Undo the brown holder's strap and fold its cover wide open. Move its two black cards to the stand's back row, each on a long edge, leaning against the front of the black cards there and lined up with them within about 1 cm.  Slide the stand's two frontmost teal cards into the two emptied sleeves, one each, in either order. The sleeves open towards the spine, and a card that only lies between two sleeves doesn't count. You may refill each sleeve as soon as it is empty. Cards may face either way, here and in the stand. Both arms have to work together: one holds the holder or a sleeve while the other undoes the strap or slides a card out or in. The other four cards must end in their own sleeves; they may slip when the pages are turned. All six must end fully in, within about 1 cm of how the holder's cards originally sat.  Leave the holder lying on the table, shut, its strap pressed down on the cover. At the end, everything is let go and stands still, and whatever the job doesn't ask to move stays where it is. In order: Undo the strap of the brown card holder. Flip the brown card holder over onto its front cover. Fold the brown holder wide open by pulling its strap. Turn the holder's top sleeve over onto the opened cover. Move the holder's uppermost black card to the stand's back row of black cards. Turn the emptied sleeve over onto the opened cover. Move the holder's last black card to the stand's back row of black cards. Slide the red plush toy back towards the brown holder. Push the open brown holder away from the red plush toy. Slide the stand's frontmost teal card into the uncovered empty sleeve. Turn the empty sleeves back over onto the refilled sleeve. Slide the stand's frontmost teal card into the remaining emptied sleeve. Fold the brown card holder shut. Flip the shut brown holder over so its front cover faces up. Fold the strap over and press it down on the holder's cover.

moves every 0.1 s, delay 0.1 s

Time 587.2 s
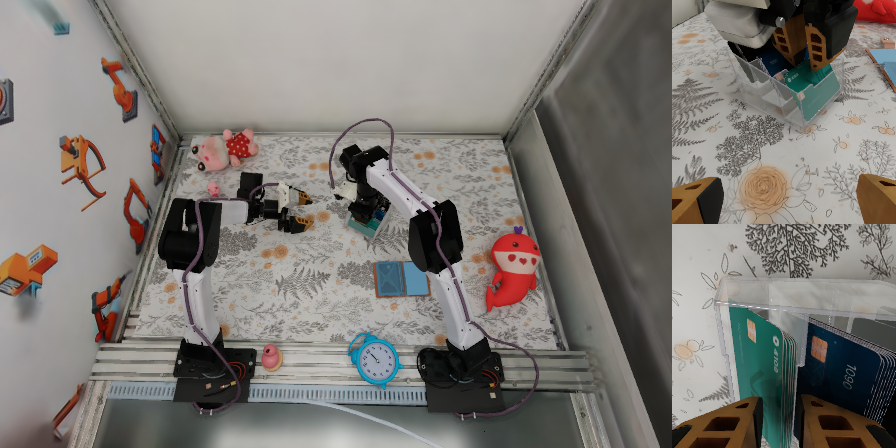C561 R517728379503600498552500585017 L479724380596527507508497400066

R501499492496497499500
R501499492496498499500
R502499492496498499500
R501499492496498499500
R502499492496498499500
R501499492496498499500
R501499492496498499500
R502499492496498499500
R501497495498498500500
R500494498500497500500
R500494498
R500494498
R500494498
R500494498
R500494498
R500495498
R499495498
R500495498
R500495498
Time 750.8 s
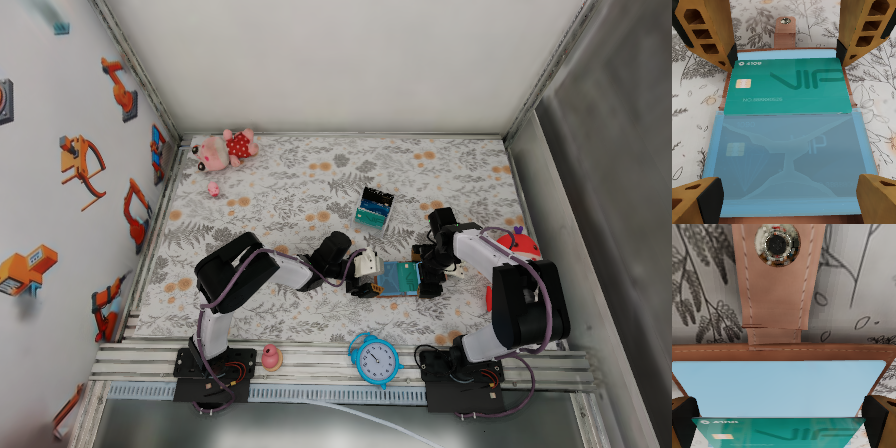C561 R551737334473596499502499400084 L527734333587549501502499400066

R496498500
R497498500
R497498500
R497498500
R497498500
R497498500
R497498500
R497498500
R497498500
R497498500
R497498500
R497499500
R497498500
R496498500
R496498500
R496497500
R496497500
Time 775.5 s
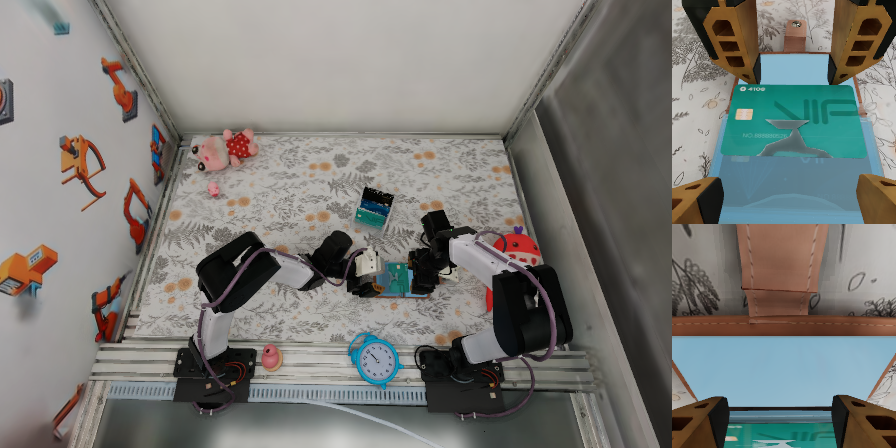C561 R547737333472596501496500400053 L528734334587549501502499400066

R490501500 L500502500
R491501500 L500502500
R491501500 L500502501
R491501500 L500502501
R491501500 L500502501
R492501500 L500502500
R492501500 L500502500
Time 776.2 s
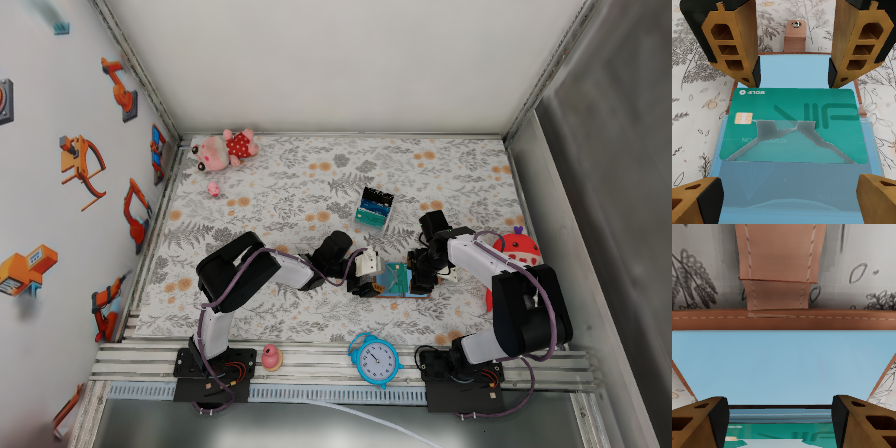C561 R546737333473596502496501400053 L528734334587549501502500400066

R492501500 L500502500
R493501500 L500502501
R493501500 L500502501
R493501500 L500502501
R493501500 L500502500
R493501500 L500502500
R494501500 L500502501
R494501500 L500502501
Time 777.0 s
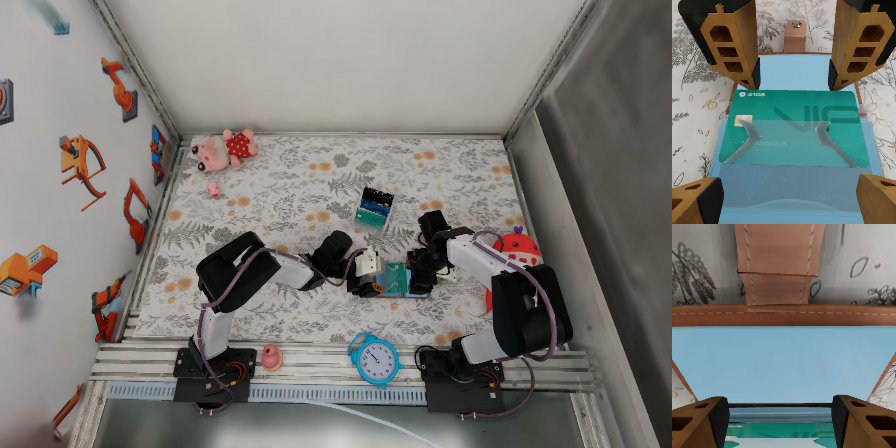C561 R545737333472596502496501400053 L528734334587549501502500400066

R494501500 L500502501
R495501500 L500502500
R495501500 L500502500
R495501500 L500502501
R495501500 L500502501
R495501500 L500502501
R495501500 L500502500
R497501500 L500502500
R498501500 L500502500
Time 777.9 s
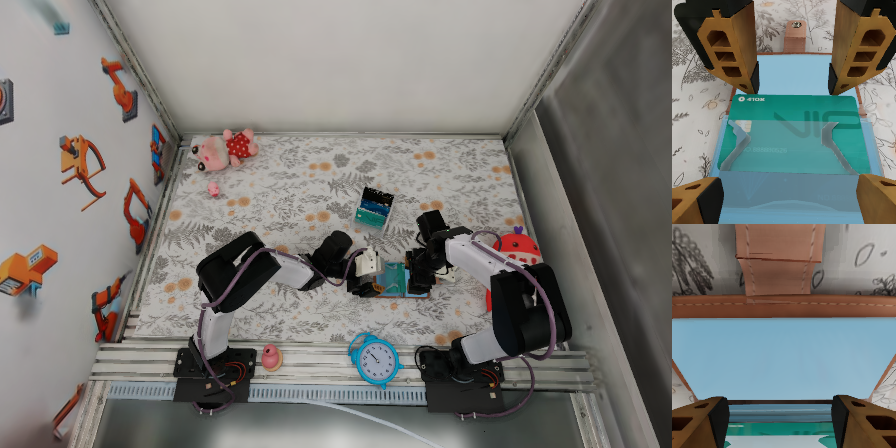C561 R545737333472596501496500400053 L528734334587549501502500400066

L500502501
L500502501
L500502501
L500502500
L500502500
L500502501
L499502501
L500502501
L500502500
R497500499 L500502500
R496500499 L500502500
R497500499 L500502501
R497500500 L500502501
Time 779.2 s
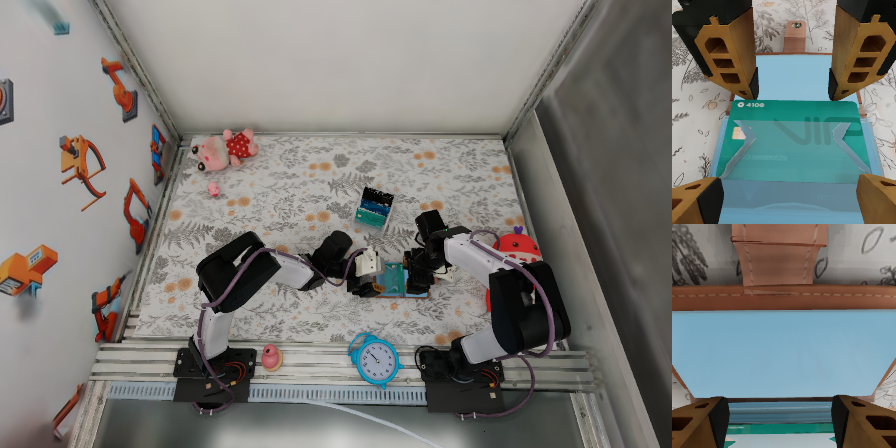C561 R543737333470595501496500400053 L528734334587549501502500400066

R497500500 L499502501
R497500500 L499502501
R497500500 L500502501
R497500500 L500502500
R498500500 L500502500
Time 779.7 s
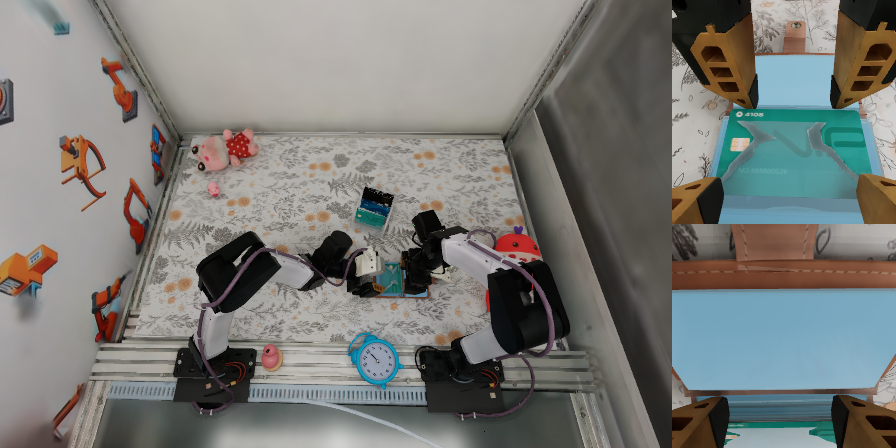C561 R541737333470595501496499400053 L528734334587549501501500400066

R498500500 L499502501
R497501500 L499502501
R496501500 L499502501
R497501500 L500502500
R498501500 L500502500
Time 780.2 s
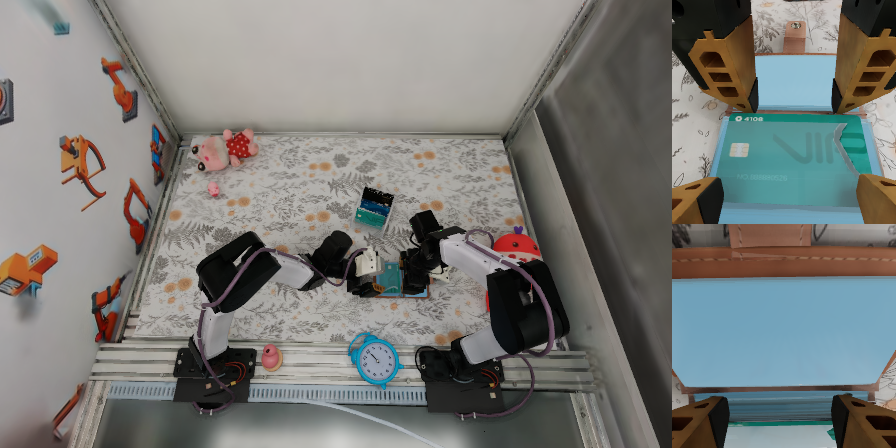C561 R541737333471596501496499400053 L528734334587549501501500400066

L500502500
L499502501
L499502501
L500502501
L500502500
L500502500
L499502501
L499502501
L500502501
L500502500
L500502500
R498500499 L499502501
R497500499 L499502501
R497501499 L499502501
R496501499 L500502500
R496501499 L500502500
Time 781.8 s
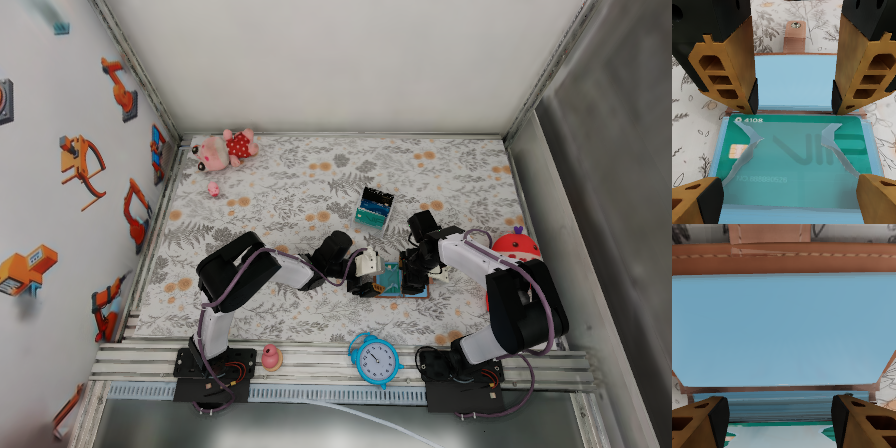C561 R540737333472596501495499400053 L528734334587549501501500400066

R496501499 L500502500
R496501499 L499502501
R496500499 L499502501
R496500499 L499502501
R496500499 L500502500
R496500499 L500502500
R496500499 L500502500
R496500499 L499502501
R496500499 L499502501
R496500499 L499502501
R496500499 L499502501
R496500499 L499502501
R499500499 L500502500
R502499499 L500501500
R504499499 L500500500
R506499499 L500500501
R510496500 L500497501
R512493500 L499496501
R513492500 L499494501
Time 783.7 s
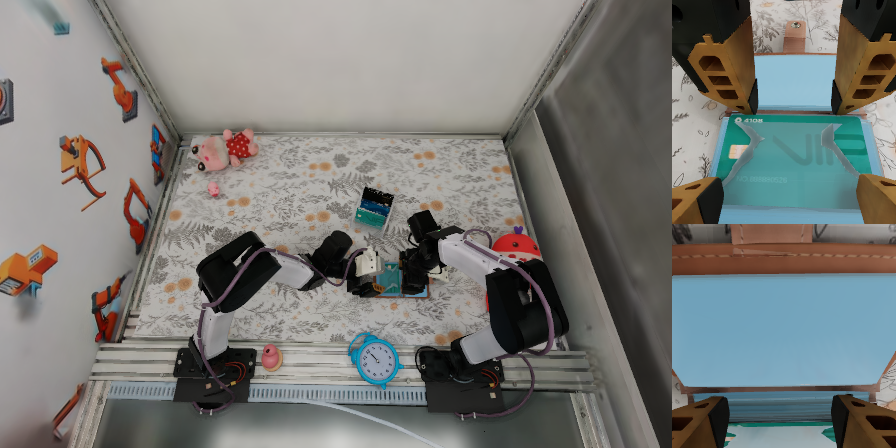C561 R541737333471596500496499400053 L528734334587549501501500400066

R513492499 L499494501
R516491499 L499493501
R518491498500500497500 L498491500
R521490497500501496500 L498490500
R522489496500501496500 L498488500
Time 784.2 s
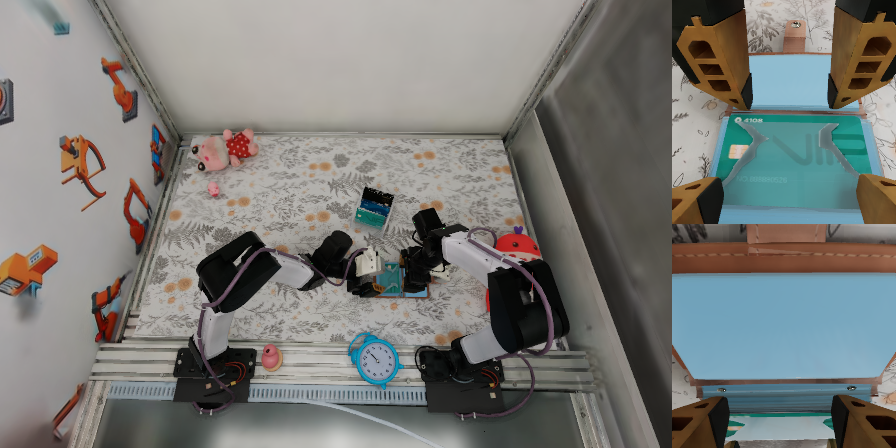C561 R541735334468595500497499400053 L528734334587549501501499400066

R520490496500501496500 L498488500
R518492496500500496500 L498489499
R515494496500500495500 L499489500
R515494495500501495500 L499489500
R515495496501501495500 L499488500
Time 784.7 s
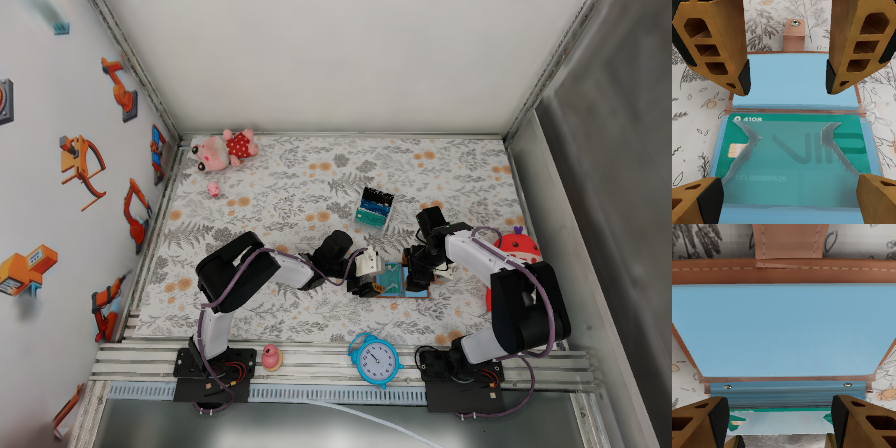C561 R542734334468595500497499400053 L528734333587549501501499400066

R515495496501501495500 L499489500
R515495496501501495500 L499489500
R515495496501501495500 L499488500
R515495496501501495500 L499488500
R515495496500501495500 L499489500
R515497496500501495500 L499488500
R512500497499501496500 L499489500
R510501498500500496500 L499489500
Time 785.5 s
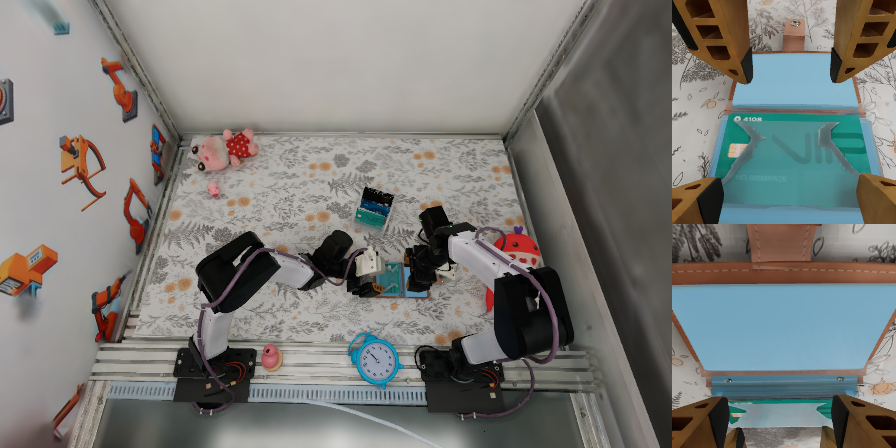C561 R543733333468595500496499400053 L528734333587549501501499400066

R509501499500500496500 L499488500
R509501499500500496500 L499489500
R509501499500501496500 L499489500
R509501499500501496500 L499488500
R509501499500501496500 L499488500
R509501499500501496500 L499488500
R509501499500501496500 L499488500
R508501499500501497500 L499489500
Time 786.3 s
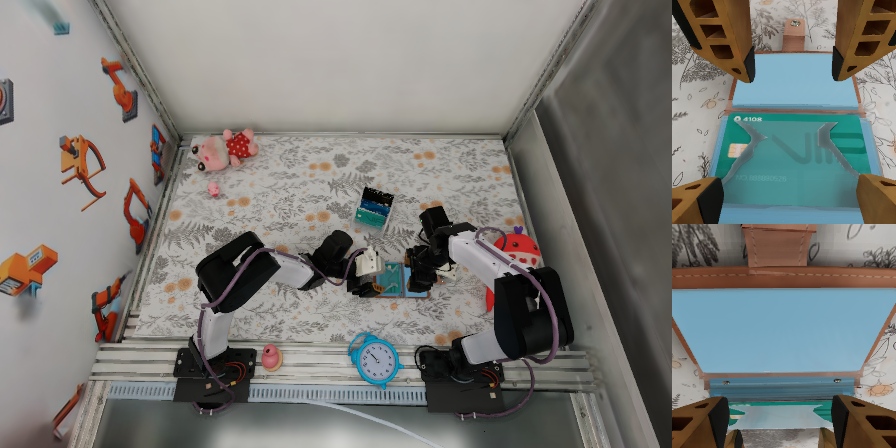C561 R544733333469595500496499400053 L528734333587550501501499400066

R506501499 L500489500
R504501499 L501489501
R502501499 L502489501
R502501499 L502489501500500497500
R502501499 L502489501500500497500
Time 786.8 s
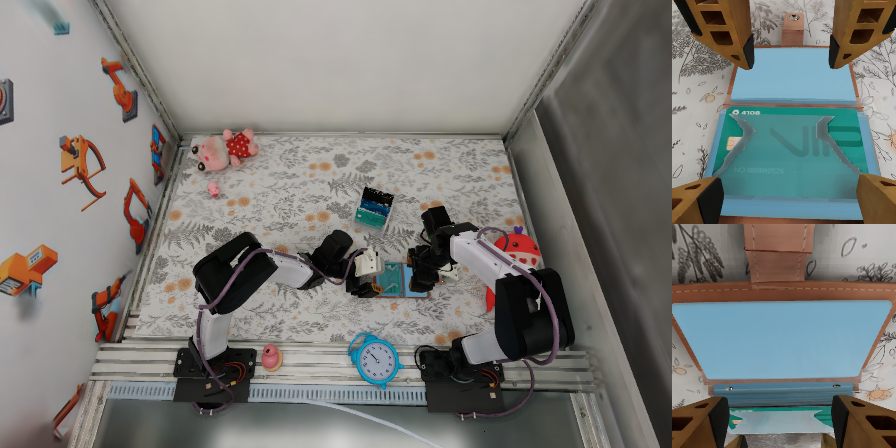C561 R545733333470595500496499400053 L527734333586552501501499400066

R502501499 L502489501500500497500
R501501499 L502489501501500497500
L502489501501500497500
L502489502501499497500
L503489502501499497500
L503489502501499497500
L503489502501500496500
L503489502501500496500
R502500500502492499500 L503489501501500496500
R503500501504484499500 L503490502501500497500
